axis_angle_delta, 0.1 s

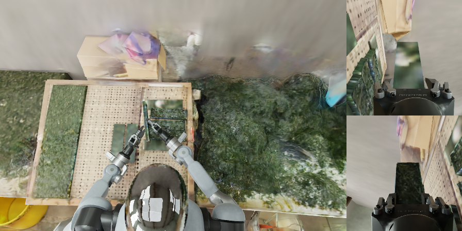R 560 130 251, 63 76 17, 30 -3 -95, 51. L 508 141 235, 82 -50 27, -29 3 96, 72. Camera -104 -26 1269, 57 0 -82, 4 -100 2

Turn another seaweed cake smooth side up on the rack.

right position: 0.0 0.0 0.0; gripper: 3.6
left position: 1.5 -0.9 0.4; rotation: 0.84 0.46 -0.30 0.1; gripper: 7.2
